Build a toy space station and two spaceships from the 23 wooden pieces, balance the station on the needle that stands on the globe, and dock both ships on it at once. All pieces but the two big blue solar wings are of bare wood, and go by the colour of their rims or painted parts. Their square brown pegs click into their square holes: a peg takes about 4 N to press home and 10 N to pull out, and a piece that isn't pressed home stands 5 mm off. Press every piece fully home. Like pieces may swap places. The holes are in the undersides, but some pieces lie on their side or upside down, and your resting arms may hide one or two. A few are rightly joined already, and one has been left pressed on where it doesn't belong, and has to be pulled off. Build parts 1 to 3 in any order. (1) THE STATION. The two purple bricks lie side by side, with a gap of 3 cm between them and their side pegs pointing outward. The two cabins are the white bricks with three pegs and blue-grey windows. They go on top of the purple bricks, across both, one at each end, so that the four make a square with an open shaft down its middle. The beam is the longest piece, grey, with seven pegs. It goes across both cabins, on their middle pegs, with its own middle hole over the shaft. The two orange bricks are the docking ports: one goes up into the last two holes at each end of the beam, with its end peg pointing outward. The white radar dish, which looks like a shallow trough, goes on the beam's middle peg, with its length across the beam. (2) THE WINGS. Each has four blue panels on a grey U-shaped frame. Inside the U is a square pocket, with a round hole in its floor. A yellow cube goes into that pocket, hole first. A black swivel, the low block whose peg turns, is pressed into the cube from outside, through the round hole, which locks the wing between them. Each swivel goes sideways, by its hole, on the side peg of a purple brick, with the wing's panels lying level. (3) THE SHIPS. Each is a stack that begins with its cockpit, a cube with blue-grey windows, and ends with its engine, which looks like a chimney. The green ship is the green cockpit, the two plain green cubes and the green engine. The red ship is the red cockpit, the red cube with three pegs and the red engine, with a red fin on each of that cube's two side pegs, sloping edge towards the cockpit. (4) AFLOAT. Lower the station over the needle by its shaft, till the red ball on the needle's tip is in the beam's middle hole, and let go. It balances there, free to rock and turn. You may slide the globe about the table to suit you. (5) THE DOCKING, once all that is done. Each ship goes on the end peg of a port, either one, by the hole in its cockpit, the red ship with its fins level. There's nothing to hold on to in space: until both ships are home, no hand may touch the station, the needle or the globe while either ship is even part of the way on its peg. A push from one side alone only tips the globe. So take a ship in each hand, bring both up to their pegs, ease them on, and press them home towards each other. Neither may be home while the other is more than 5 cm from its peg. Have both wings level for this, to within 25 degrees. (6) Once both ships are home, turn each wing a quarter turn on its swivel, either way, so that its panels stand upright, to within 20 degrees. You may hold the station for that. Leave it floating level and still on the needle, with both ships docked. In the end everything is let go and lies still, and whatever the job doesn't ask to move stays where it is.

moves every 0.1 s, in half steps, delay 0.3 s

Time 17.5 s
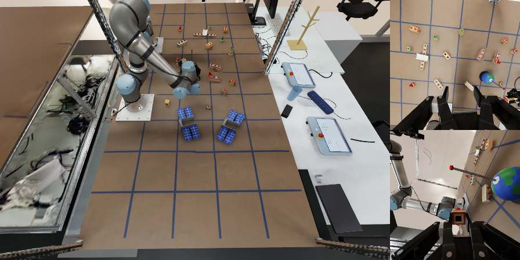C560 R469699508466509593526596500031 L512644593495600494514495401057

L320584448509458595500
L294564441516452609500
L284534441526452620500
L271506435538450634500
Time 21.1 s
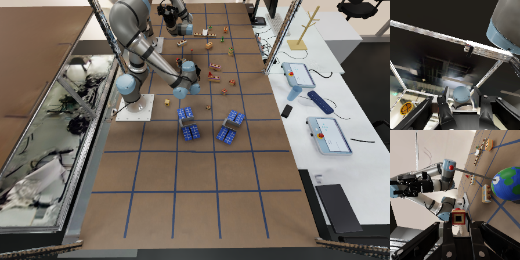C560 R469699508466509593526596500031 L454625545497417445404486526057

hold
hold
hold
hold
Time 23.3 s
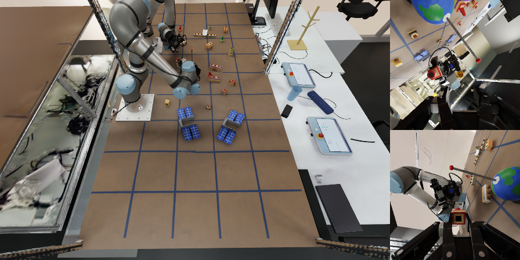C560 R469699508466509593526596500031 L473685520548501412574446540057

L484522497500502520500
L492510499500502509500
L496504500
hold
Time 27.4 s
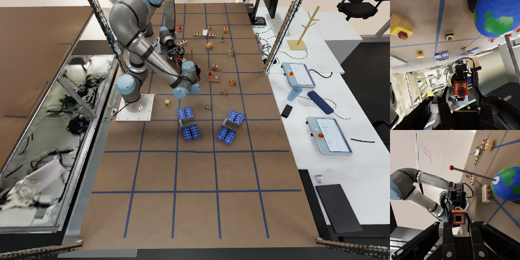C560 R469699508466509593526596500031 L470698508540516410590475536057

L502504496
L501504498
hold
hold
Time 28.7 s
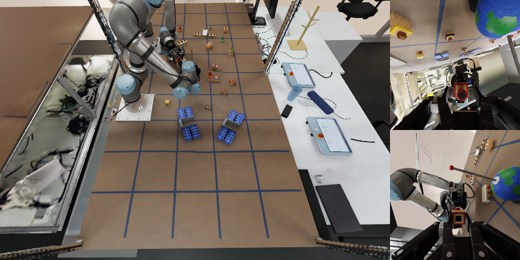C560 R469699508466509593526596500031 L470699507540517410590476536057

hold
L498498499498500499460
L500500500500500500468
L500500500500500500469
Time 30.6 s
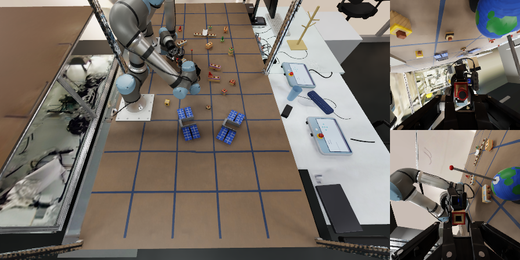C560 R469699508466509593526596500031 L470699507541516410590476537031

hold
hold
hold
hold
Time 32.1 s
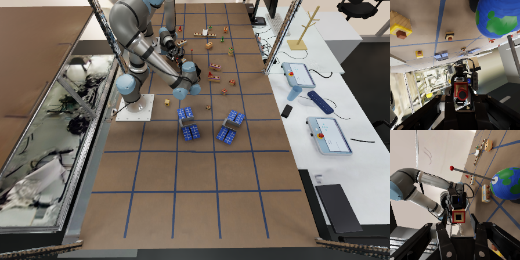C560 R470698506466510593526596500056 L470699507541516410590476537031

R506498485
R506498487
R506498487
R505500489
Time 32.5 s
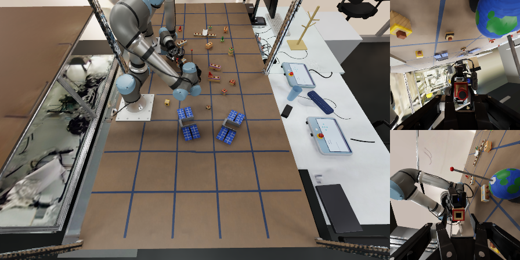C560 R471698504466510593526596500056 L470699507541516410590476537031

R504500491
R504500491
R504500491
R504498491
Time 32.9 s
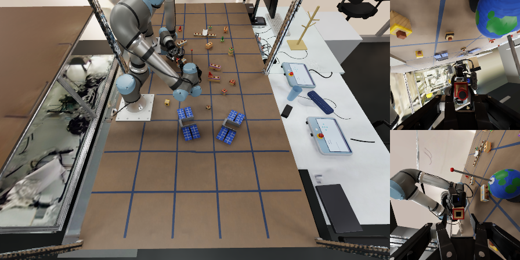C560 R471698503466510593526596500056 L470699507541516410590476537031

R504498491
R501498492
R501500492
R501500492
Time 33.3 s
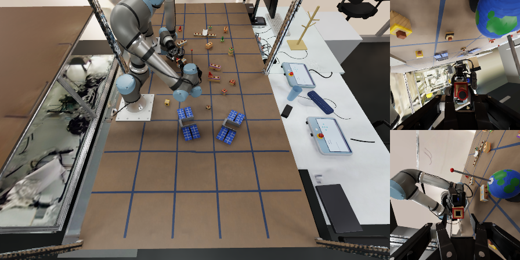C560 R472698502466510593526596500056 L470699507541516410590476537031

R503500493
R503500493
R503500493
R502500494
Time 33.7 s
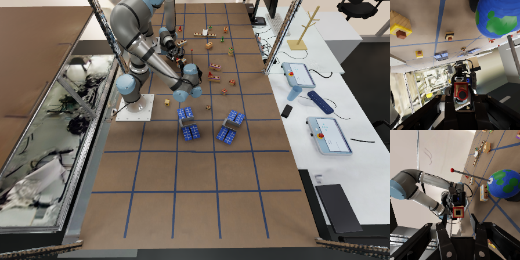C560 R472698501466510593526596500056 L470699507541516410590476537031

hold
hold
hold
hold
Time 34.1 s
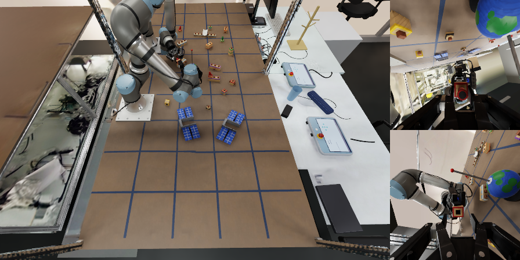C560 R472698500466510593526596500056 L470699507541516410590476537031

L500458500
L500416500
L500374500
L497348501
L497336501
L496328500
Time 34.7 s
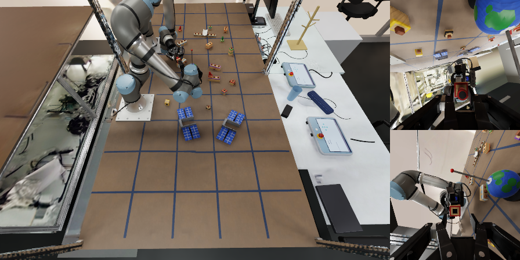C560 R472698500466509593526596500056 L471695507541516410590476537031

L496326500
L496324500
L497366501
L497408501
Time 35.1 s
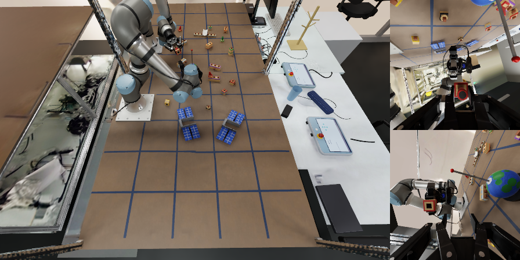C560 R472698500466509593526596500056 L471676507541516410590476537031

L497446501
L497472501
L497486501
L498494499
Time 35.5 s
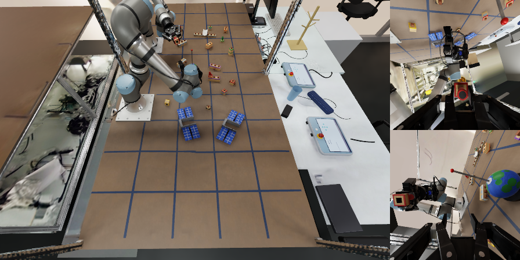C560 R472698500466509593526596500056 L471659507541516410590476537031

hold
hold
L500504500
L500504500
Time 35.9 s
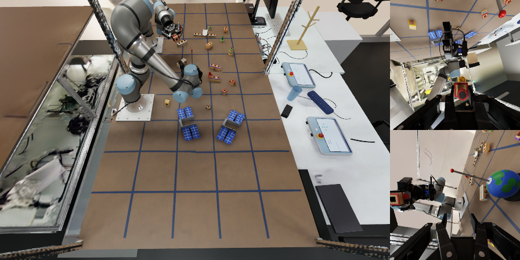C560 R472698500466509593526596500056 L470656507541516410590476537031

L502506501
L502504501
hold
hold
hold
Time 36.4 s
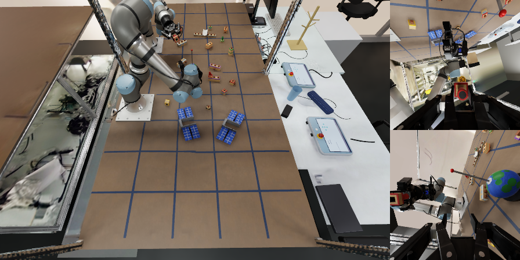C560 R472698500466509593526596500056 L470656507541516410590476537031

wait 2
L500494500500500496490
L503486499500500489490
L506476501499500482490
L511464500498500475490
L513454499498498469490
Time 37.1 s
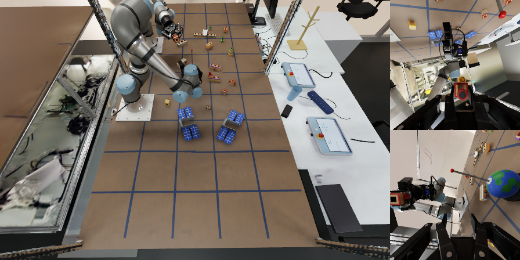C560 R472698500466509593526596500056 L470656507541516410590476537031

L517444501497498462490
L517434501497496453490
L517424501495496446490
L516414503496494439490
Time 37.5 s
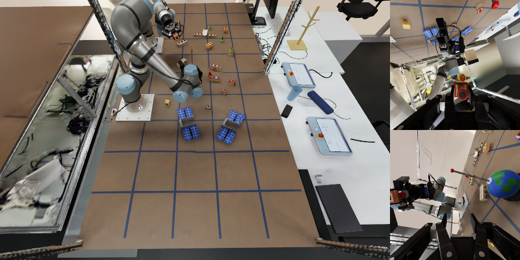C560 R472698500466509593526596500056 L471653507542512410587468537031

L513406506495492432490
L509398508494490428490
L504392511493488421490
L498388514491486415490
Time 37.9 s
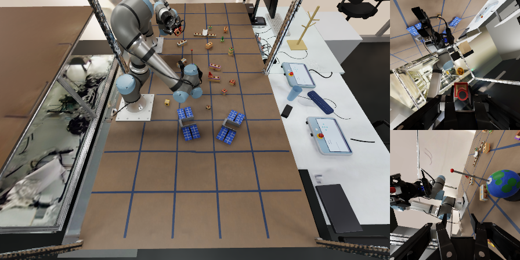C560 R472698500466509593526596500056 L473644507545501411578451539031

L492384518491484411490
L484382521489482406490
L475382526489478401490
L464384532486476398490
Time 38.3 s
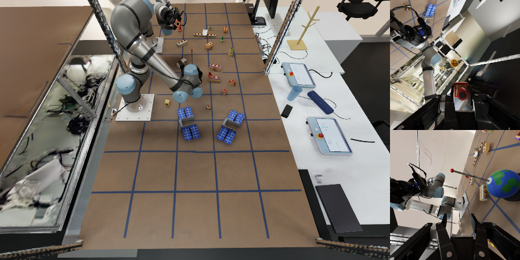C560 R472698500466509593526596500056 L474631508547484413557430544031

L455388537483472394490
L444394543480468391490
L434402547477466387490
L422414553473462386490
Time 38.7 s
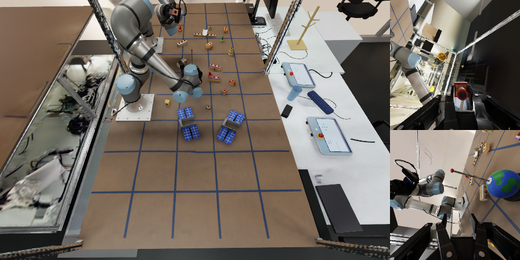C560 R472698500466509593526596500056 L472617512543461418521416551031

L414428558469458386490
L405444563465456385490
L397462566461454385490
L391482570456452385490
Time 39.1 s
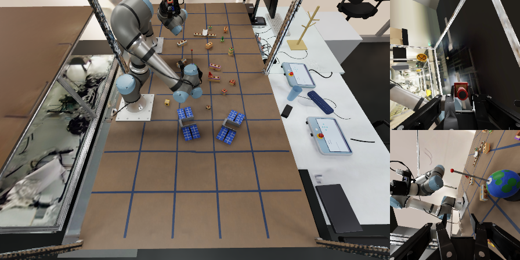C560 R472698500466509593526596500056 L465605517529437428475422557031

L387502573450450384490
L387526575445450386490
L386550577438450386490
L390576577433450388490
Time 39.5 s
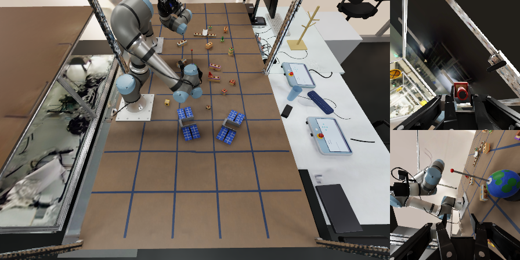C560 R472698500466509593526596500056 L453599525506418443432454558031

L396602573428452390490
L406626570423454392490
L417650564417456394490
L432672560412460396490
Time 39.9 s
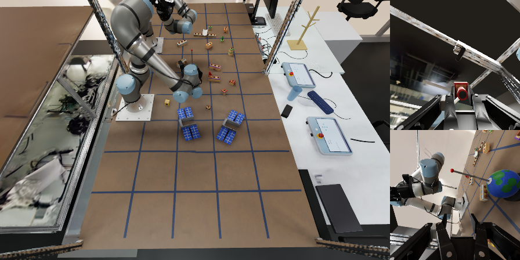C560 R472698500466509593526596500056 L439603534474411462411506546031

L449692552408464397490
L469710546404468399490
L491726535401474402490
L515738526400480404490
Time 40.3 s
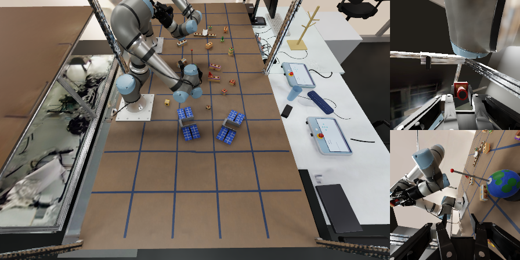C560 R472698500466509593526596500056 L428620543441421482419556518031

L537748516397486407490
L561752505398492410490
L586754494397498411490
L576692492422502433490
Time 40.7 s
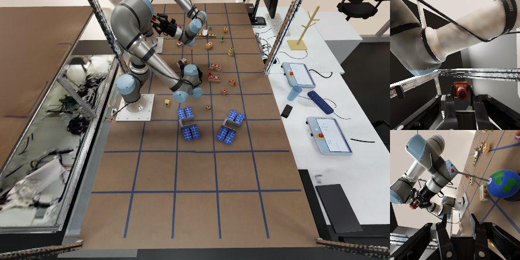C560 R472698500466509593526596500056 L426646548414449500450584480031

L592690483422506433490
L612688474423512432490
L637700466416516427490
L663706456414522421490
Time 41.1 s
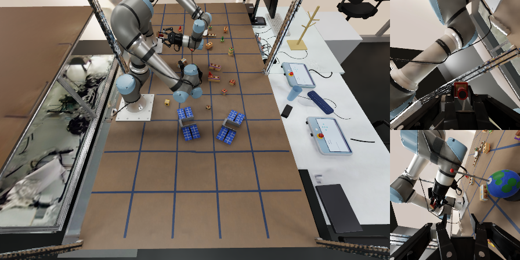C560 R472698500466509593526596500056 L433675548402485511481581445031

L634658462433518438490
L648650455435522439490
L665642447436526437490
L688644438432532431490
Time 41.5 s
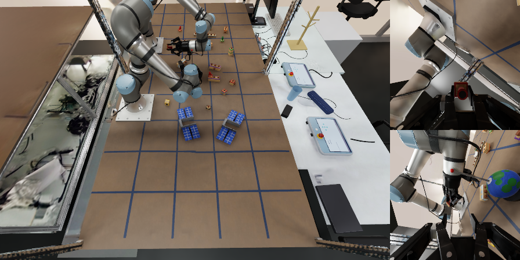C560 R472698500466509593526596500056 L448698544403518516499561421031

L711640431430536426490
L669604443447530442490
L677592440449532443490
L686582435452534440490
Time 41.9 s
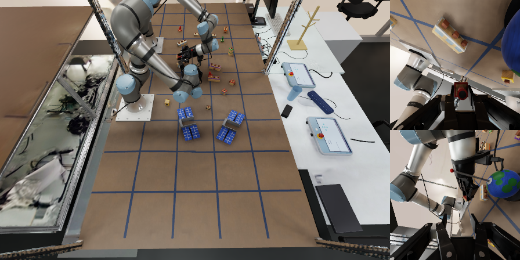C560 R472698500466509593526596500056 L467716539413548516503537407031

L701576428452538435490
L717566422452542431490
L723554418452544429490
L722540420456544431490
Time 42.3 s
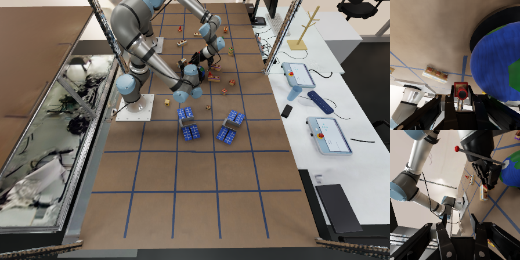C560 R472698500466509593526596500056 L489729531431571512497514401031

L715522421460542432490
L707508425465540435490
L695496428469538436490
L684486432474536439490
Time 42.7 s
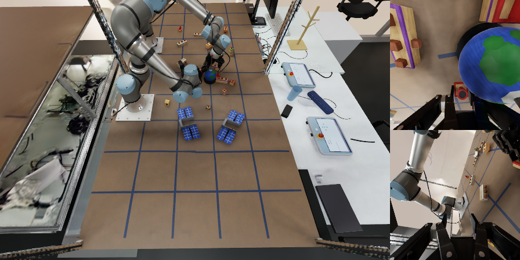C560 R472698500466509593526596500056 L515736522456589506481497402031

L669476436477534442490
L656470442482532446490
L641466446485530450490
L626464450488526453490
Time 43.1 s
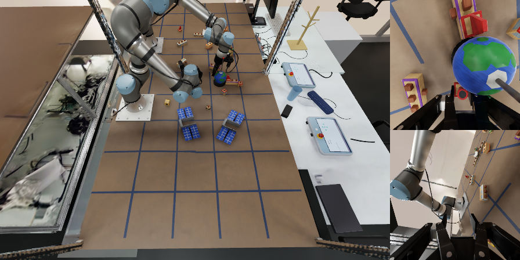C560 R472698500466509593526596500056 L539737514481598498464491407031

L612464457488524458490
L597464462490520463490
L582468468492518468490
L566470474494514473490
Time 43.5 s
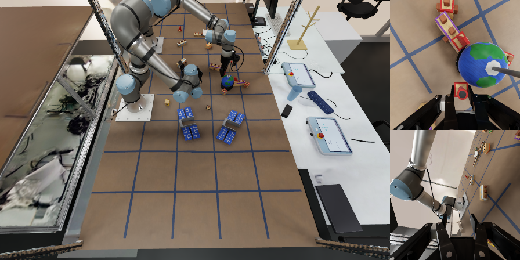C560 R472698500466509593526596500056 L557733507501600492451494413031

L551476479496510479490
L535482485498508484490
L523490488498504490490
L514494493501504494490
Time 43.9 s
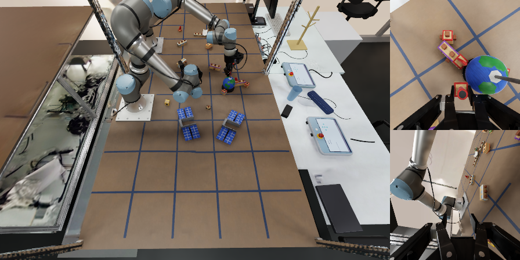C560 R472698500466509593526596500056 L567729504514598488444498417031

L507496494
L504498495
L502498496
hold
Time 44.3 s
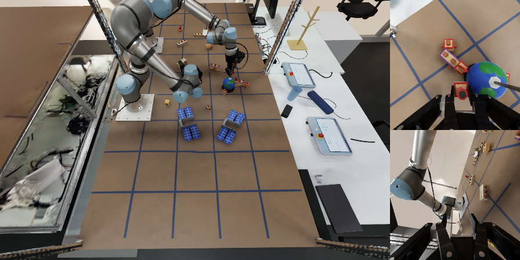C560 R472698500466509593526596500056 L570727502519597486442500418031

hold
hold
hold
hold
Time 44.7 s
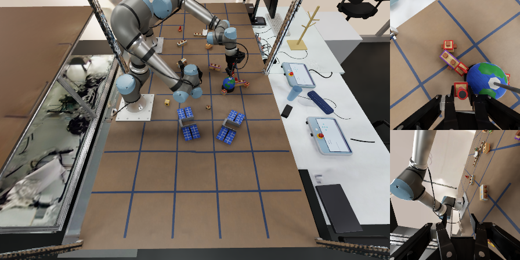C560 R472698500466509593526596500056 L571727502519597487442501419031

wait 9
L501498513
L500494524
L500490535
L501482542
L502482540
L502480540
L500478539
L499476541
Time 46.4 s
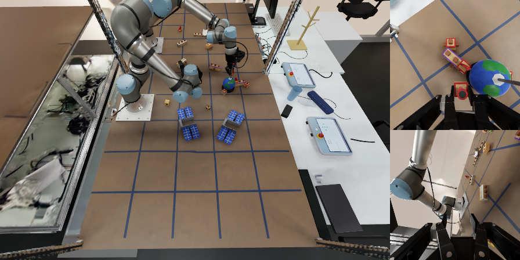C560 R472698500466509593526596500056 L570727505519597487442500419031

L499474543
L498474540
L493454562
L486434581
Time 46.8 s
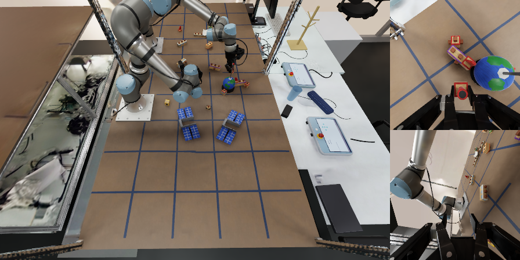C560 R472698500466509593526596500056 L570725510519597487442500419031

L481416599
L475404611
L472398619
L473396621
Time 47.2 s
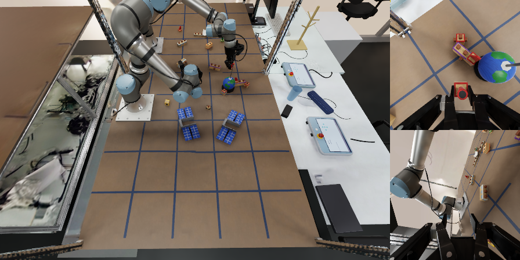C560 R472698500466509593526596500056 L569720517519597487442500419031

L472394623
L472394623
L478418595
L485444565
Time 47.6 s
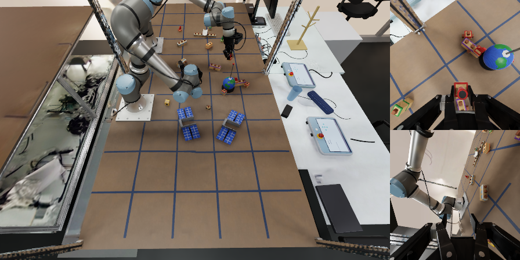C560 R472698500466509593526596500056 L566709531519597487442500419031

L490468537
L495482517
L498490510
L500494504
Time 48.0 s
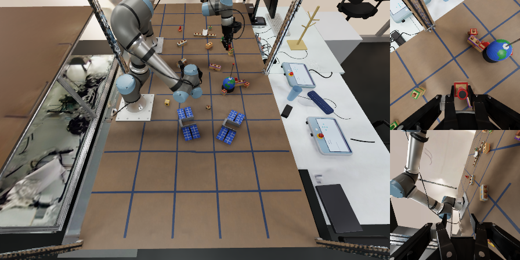C560 R472698500466509593526596500056 L564699543519597487442500419031

hold
hold
hold
L502502496
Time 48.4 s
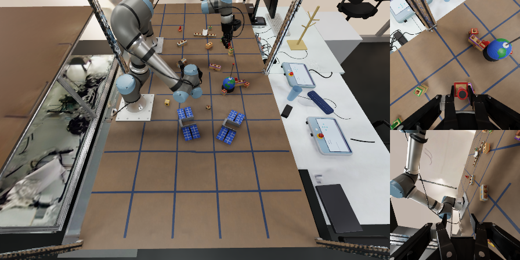C560 R472698500466509593526596500056 L563697545519597487442501419031

L502502496
hold
hold
hold
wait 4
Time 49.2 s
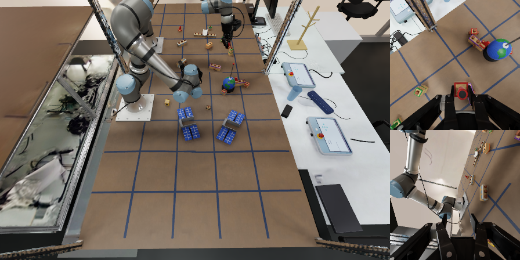C560 R472698500466509593526596500056 L563697544520597487442501419031

R519498486500500491500
R569496452498500471500
R633490399496498439500
R692482346493496412500
R667484363493496425500
R681476339491494415500
R672474335489492419500
R648474351490492428500
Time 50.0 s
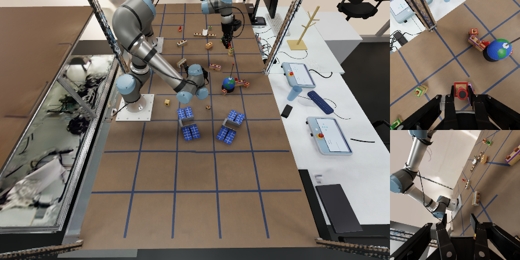C560 R486697490468518593546589499056 L563697544520597487442501419031

R607480390492494448500
R566488428495496467500
R535494461496498483500
R517498481497498492500
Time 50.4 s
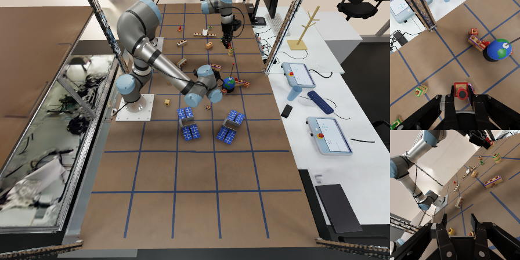C560 R506694472474531591572569497056 L563697544520597487442501419031

R508500491
R504502495
hold
hold
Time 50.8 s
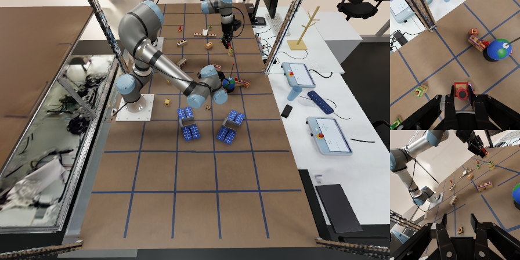C560 R512692465476535590579561497056 L563697544520597487442501419031

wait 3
R513506501500500496500
R552524505497500481500
R609546515493500462500
R670564526491498441500
R720574541490496424500
